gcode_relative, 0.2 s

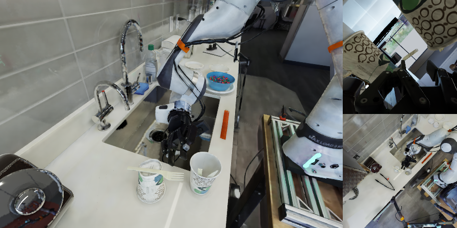R 403 284 120, -31 95 -7, -66 -16 73, 44. Camera 326 568 500, 27 -75 -61, -93 -38 5

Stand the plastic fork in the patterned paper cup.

G91 G1 X0.2 Y0.3 Z-1.8 A-3.7 B11.1 C-0.6 S44.4
